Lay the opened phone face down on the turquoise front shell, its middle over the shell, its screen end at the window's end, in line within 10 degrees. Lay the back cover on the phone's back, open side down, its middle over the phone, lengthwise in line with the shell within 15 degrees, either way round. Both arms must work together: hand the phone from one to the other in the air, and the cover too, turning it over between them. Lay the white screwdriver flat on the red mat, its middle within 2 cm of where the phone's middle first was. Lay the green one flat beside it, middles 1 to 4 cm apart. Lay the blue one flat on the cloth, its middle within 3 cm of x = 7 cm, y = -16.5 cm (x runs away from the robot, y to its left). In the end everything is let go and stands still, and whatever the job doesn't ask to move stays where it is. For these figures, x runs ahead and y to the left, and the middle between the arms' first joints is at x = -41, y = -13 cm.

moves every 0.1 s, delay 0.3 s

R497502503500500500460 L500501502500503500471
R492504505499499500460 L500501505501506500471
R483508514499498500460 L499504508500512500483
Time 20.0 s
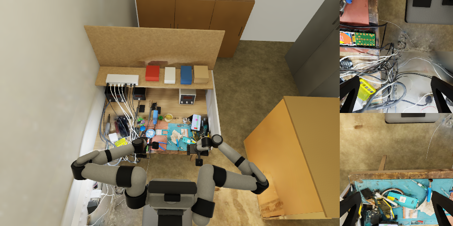C559 R552804347497600498400497503089e613739290 L462804350499600499500499400089e407716299

R476510519499497500470e482521526 L499505512500516501500
R467514528499496501486e474522536 L498507516500521501500e505493505
R462512536500495500500 L500509518500526500500e506495507
R458514541500495500500 L500508522501528501500
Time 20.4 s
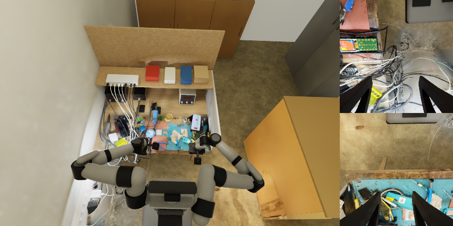C559 R548809351499600495400499503030e608745295 L462806353500600499486499401060e408716300

R454518536499493501500 L500508523502529501500
R459520531499494500500e458507539 L501509523501529500500
R463519526499495500500e462497535 L500509523501529500500
R473513522501496501500 L500511521500529501500
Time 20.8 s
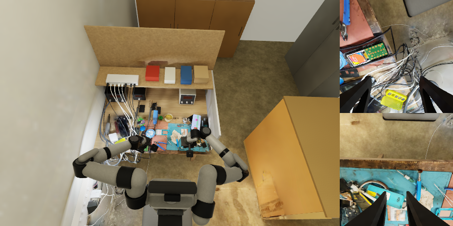C559 R536817366500600493400500498025e596754309 L463810359500600499449499414060e409716302

R479511517 L501511521500529501500
R485510506e486494512 L502511522501528501500
R491509501e492488510 L502511522501529500500
R497502502 L504511522501529499500
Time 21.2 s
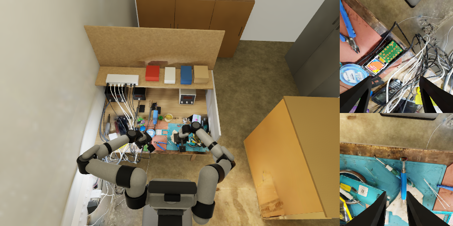C559 R527824374502600492400501493025e584756320 L462815368500600499419499442060e412720308

R499498505 L504510523501529499500
R497498501 L505513520501526499500
R497499500e498487506 L506515518501522499500
R497499500e498485507 L506516513500517499500
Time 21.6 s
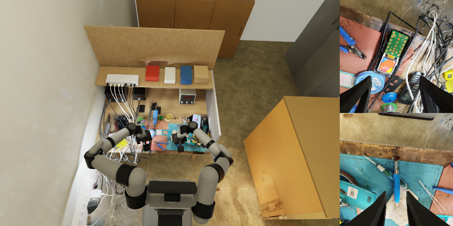C559 R525827374501600491400500492025e582754322 L462820375499600499402499479060e417727316

R500497502 L505515511500513499500
R502499503 L504512507501507500500
R501501499 L503509504
L502504503
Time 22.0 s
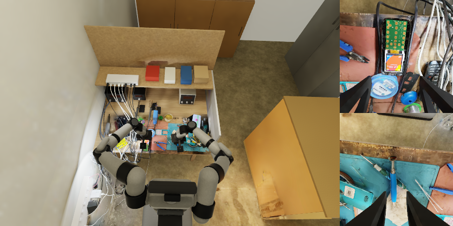C559 R524826374500600492400499491025e582752323 L463826381500600499400500504060e422733322

L500501504
L500498505
L501498505
L501498505
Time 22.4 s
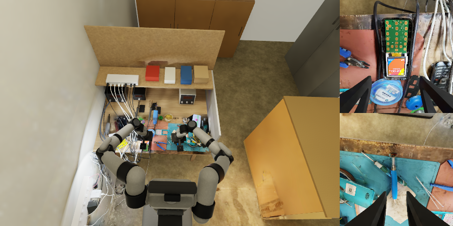C559 R524826375500600492400499492025e582751323 L463829380499600499400500507060e424736323

L501498505
L500499503
L500499502
hold
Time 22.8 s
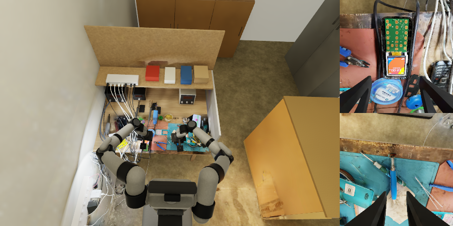C559 R523826375500600492400499492025e581751323 L464828381500600499400500507060e424736323

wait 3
R501505500499500500500
R501509500
R500517500
R496524499
R495526498499498501500
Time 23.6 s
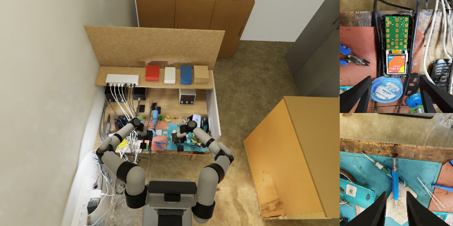C559 R526828375502600492400501493025e581752323 L464828381500600500400500507060e424736323

R493523497
R491515498
R491510498
R492506499
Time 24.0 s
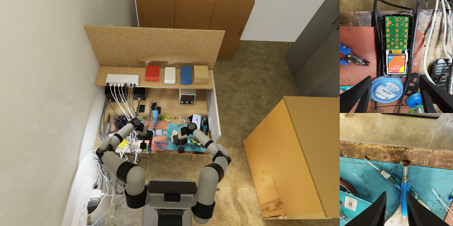C559 R528838375503600491400502492025e579756323 L464828381500600500400500507060e424736323

R493503499
R492500499
R492499499
R493499499500499502475
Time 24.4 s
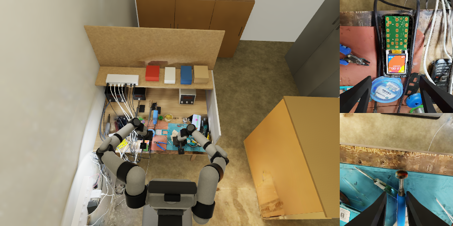C559 R527842375503600491400502492025e577758323 L464828381500600500400500507060e424736323

R493499500500499502475
R493499500500499502487
R494499500500499501492
R497500499500499501492
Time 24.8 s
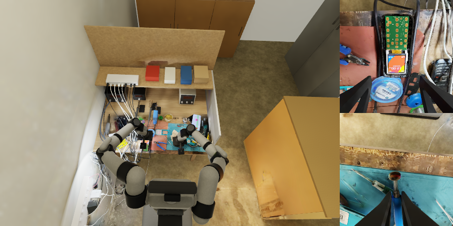C559 R527842374502600491400501492009e577759323 L464828381500600500400500507060e424736323

R499500500500499500492
hold
hold
hold
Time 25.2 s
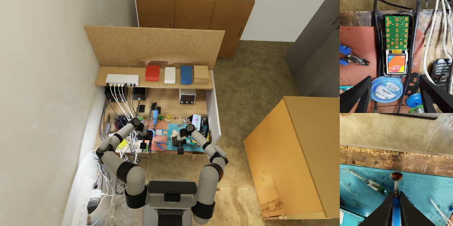C559 R526842374501600491400500491009e576759323 L464828381500600500400500507060e424736323

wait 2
R500496500
R500492501
R498488506502504500492
R496485513503508500492
R493489522505516499492
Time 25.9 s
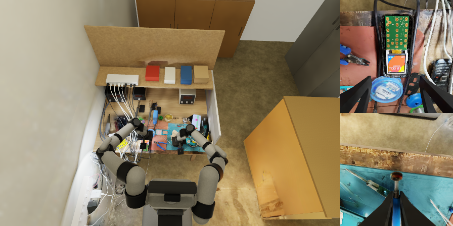C559 R525841374501600491400500491009e576759323 L464828381500600500400500507060e424736323

R492493530507521498492
R487499531507522499492
R481504528507520500492
R485512517505514500492
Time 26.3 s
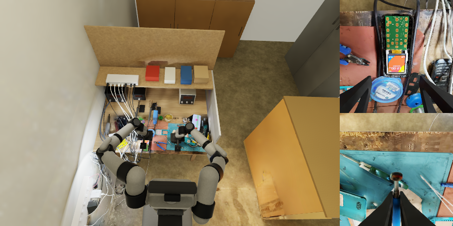C559 R523837383501600498401501510009e575758324 L464828381500600500400500507060e424736323

R492516509502509500492
R497516504501504500492
R497513502
R497508500
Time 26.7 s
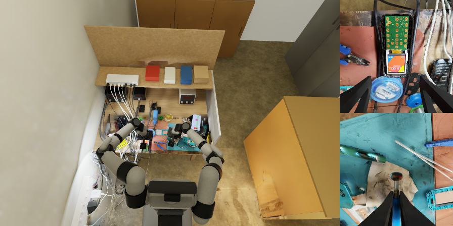C559 R518840392502600505405501530009e571762324 L464828381500600500400500507060e424736323

R498506499
R499502500
hold
hold
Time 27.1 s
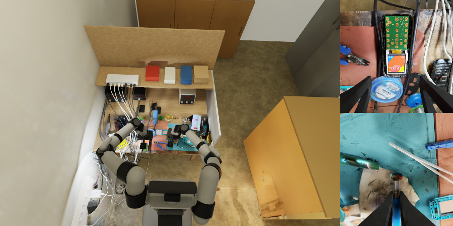C559 R518843392503600506405501531009e569763324 L464828381500600500400500507060e424736323

hold
R499500500500501501514 L499505500
R499500500500500501514 L499509500
R499500500500500500512 L500518499
L501525499
R500497499 L501527499
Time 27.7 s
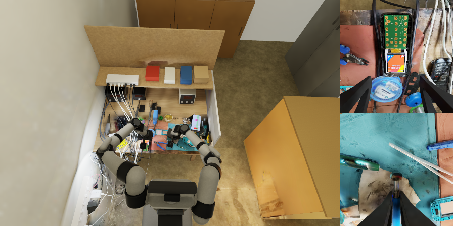C559 R517843392502600506405500531020e569763324 L463829382499600500400499507060e425737323

R500494499 L502525498
R502488499 L503518499
R504485499 L503513499
R509481500 L502507500
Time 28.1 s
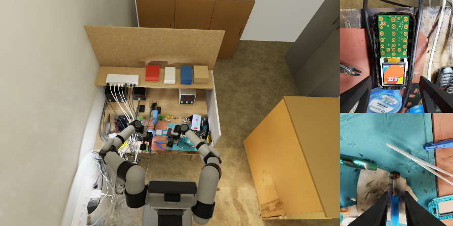C559 R516842392501600507405499531021e569763324 L463839382499600500400499507060e427742324

R510479499 L501505499
R509481498 L500503499
R508483498
R509489498 L500501499500500499476
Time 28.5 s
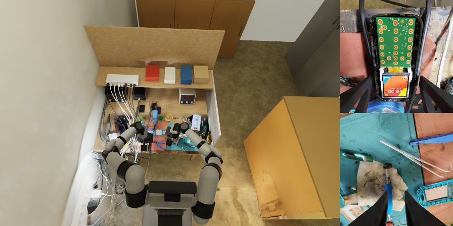C559 R515834392500600507405498531021e571761324 L463842382499600500400499507060e429745324

R509493498 L501501500500500499476
R509498499e505489502 L500501500500500500487
R508501499e504490502 L500501499499500500489
R507501501 L500501499499500500489
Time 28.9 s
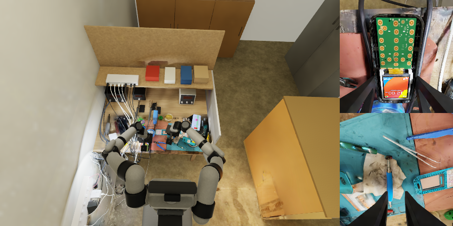C559 R515828392500600507405498531021e573759325 L463842382500600500400500507049e429745324

R508503500 L500501499499501500489
R508502500
R506502499
R503501500 L500501498
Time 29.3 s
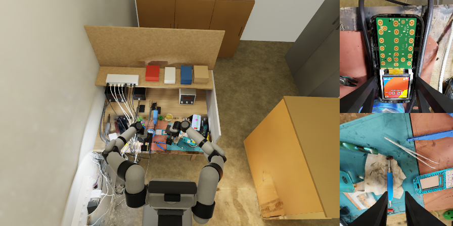C559 R515828391501600507405499530021e574757325 L463842383500600500400500507049e429745325

L500501498
L500501498
hold
hold
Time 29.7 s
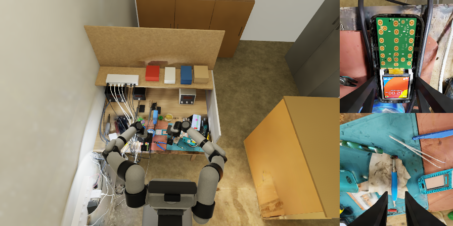C559 R516828392502600506405500531021e575757325 L463842383500600500400500507048e429745325

hold
R499499498498501503540 L500497498
R499497495497502506540 L500494499
R499495491496503510535 L501487499499499498490
R499493488494504514516 L502483497498497497490
R498491483492505519506 L504477497496495493490
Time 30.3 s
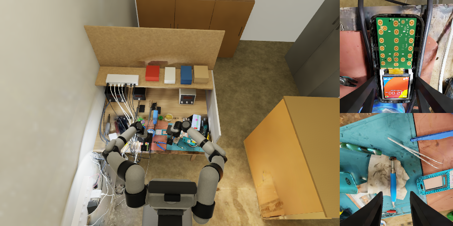C559 R516828391498600504406497533054e576757324 L464842382501600499400501507048e429745325

R498490479490506522500 L507476495494493489490
R498489477489507524500 L511478492491490484490
R498489476489507525500 L514478493490488480490
R497489476489506525500 L515479492488487478490
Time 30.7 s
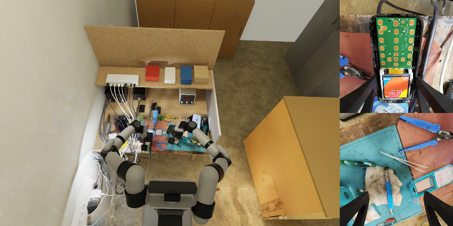C559 R514823385472596496412476541069e582758320 L467836379511599492401511501048e427743324

R497489476489506525500 L515481490487486477490
R496488476489507526500 L517483488487486477490
R496488476489507526500 L518483488487486477490
R497489476489507525500 L517482489487486477490
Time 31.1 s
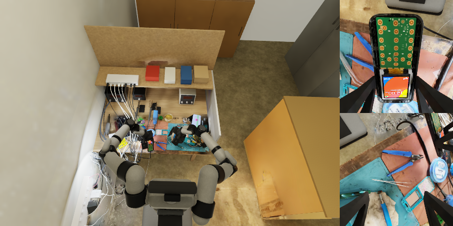C559 R511817377439578488430453554069e589761312 L474828375542589480410538480048e426742323

R496488476489506525500 L516482489487486477490
R496486476490506526500 L517483487487487478490
R496486477489507526500 L516484487487487478490
R497488477489507525500 L516483488487486477490
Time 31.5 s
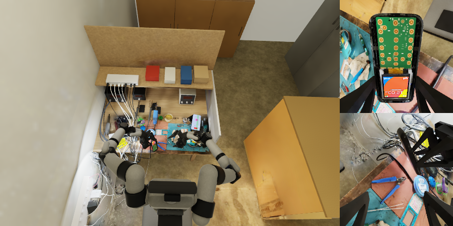C559 R509811368413548486456441568069e593766304 L482821371572565477432558455048e425745322

R496488477489506524500 L515483488486486477490
R496489480491505521500 L515484487486487477490
R497491483493505518500 L516483488487487477490
R497494487495503513500 L515484489489489481490
